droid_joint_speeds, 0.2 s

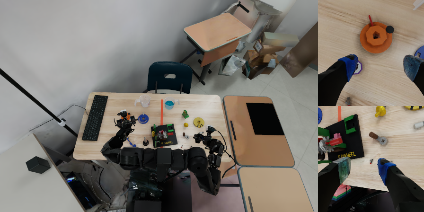R joints -29 25 36 119 65 7 -73, 215 -238 208, 56 33 -76, -1 -91 -41, 36. L joints -23 -43 46 74 -66 36 17, 376 280 101, 67 23 -71, 33 -94 0, 62. Camera -172 31 1268, 50 0 -87, 3 -100 2

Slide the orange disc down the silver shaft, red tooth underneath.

[0.00, 0.00, 0.00, 0.00, 0.00, 0.00, 0.00, 0.60, -0.11, 0.28, 0.01, -0.54, 0.04, -0.23, -0.15, 0.32]
